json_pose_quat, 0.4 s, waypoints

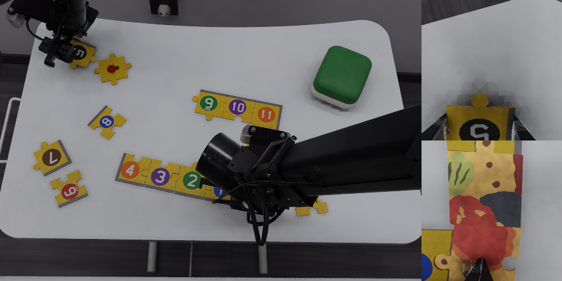R 213 -72 14, 28 -3 -96, -19 -98 -2, 0. L 503 268 24, 11 25 -96, 95 -30 3, 50. Camera -12 10 711, 42 -2 -91, 0 -100 2
{"right": {"position": [0.213, -0.072, 0.014], "rotation": [0.003, 0.985, -0.098, 0.145], "gripper": 0.000}, "left": {"position": [0.503, 0.268, 0.024], "rotation": [0.067, -0.797, -0.588, -0.117], "gripper": 0.050}}

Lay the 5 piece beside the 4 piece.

{"right": {"position": [0.207, -0.079, 0.005], "rotation": [0.010, 0.986, -0.102, 0.128]}, "left": {"position": [0.502, 0.269, 0.026], "rotation": [0.070, -0.798, -0.587, -0.121], "gripper": 0.040}}
